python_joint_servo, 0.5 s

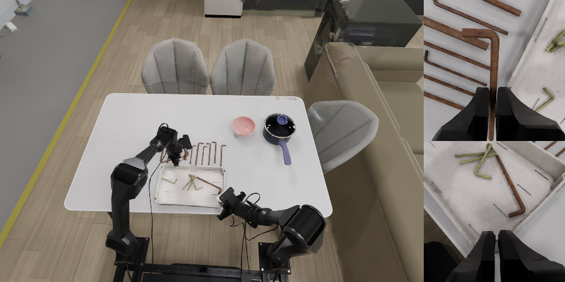R joints 46 86 -15 1 -21 -2, 203 -80 54, 48 50 -72, 72 -69 0, 2. L joints -18 120 -92 1 63 53, 406 159 74, 7 1 -100, -95 -31 -7, 6. Camera -140 -42 1045, 56 2 -83, 4 -100 0
right.servo_j([0.805, 1.502, -0.266, 0.023, -0.364, -0.026])
right.gripper.move(0.002)
left.servo_j([-0.316, 2.087, -1.605, 0.019, 1.098, 0.918])
left.gripper.move(0.006)

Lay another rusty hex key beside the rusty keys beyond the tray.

right.servo_j([0.803, 1.504, -0.267, 0.017, -0.353, -0.022])
right.gripper.move(0.003)
left.servo_j([-0.211, 2.147, -1.689, -0.001, 1.122, 0.589])
left.gripper.move(0.000)
